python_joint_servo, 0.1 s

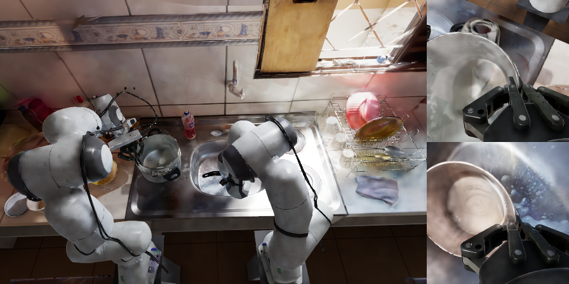R joints 42 32 -17 -148 -34 181 19, 365 -123 -77, 11 -11 -99, -67 73 -16, 7. L joints 5 7 4 -131 -12 108 -11, 385 320 139, -44 -28 -85, -46 89 -5, 8. Camera -148 -33 1152, 53 -1 -85, -4 -100 -2
right.servo_j([0.742, 0.552, -0.296, -2.584, -0.602, 3.167, 0.333])
right.gripper.move(0.007)
left.servo_j([0.086, 0.122, 0.071, -2.293, -0.214, 1.893, -0.198])
left.gripper.move(0.008)

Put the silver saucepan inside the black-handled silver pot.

right.servo_j([0.736, 0.573, -0.288, -2.567, -0.599, 3.160, 0.331])
right.gripper.move(0.000)
left.servo_j([0.086, 0.111, 0.072, -2.305, -0.220, 1.895, -0.196])
left.gripper.move(0.000)
